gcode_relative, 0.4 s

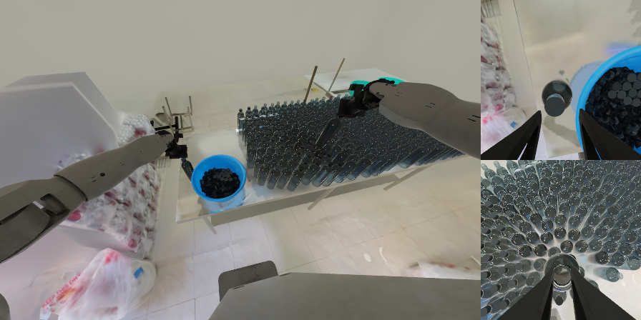R 658 -558 474, 57 -27 -78, -43 -90 -1, 21. L 746 281 255, 34 -6 -94, -18 -98 0, 43. Base. Head -11 51. Camera 168 46 853, 62 -12 -77, -20 -98 -1

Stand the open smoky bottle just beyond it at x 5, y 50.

T1 G91 G1 X9.5 Y55.4 Z-2.7 A-0.2 B-0.2 C3.8 S9.8
T2 G91 G1 X-12.0 Y25.2 Z41.5 A-0.6 B-6.4 C2.0 S44.3
